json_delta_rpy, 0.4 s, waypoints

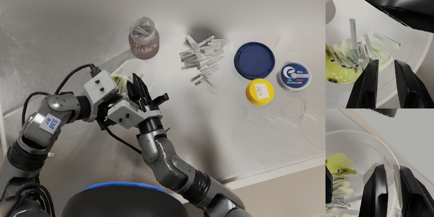R 324 48 143, 93 36 -5, 32 -73 60, 10. L 286 75 87, 31 -67 -68, -84 -52 13, 18. Camera 106 -21 700, 26 0 -96, 2 -100 0

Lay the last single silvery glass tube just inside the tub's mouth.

{"right": {"position": {"x": 0.0, "y": -0.1, "z": 0.2}, "grip": 0.00}, "left": {"position": {"x": -12.1, "y": 32.6, "z": 29.9}, "rotation": {"roll": 0.2, "pitch": -0.2, "yaw": -0.2}, "grip": 0.21}}
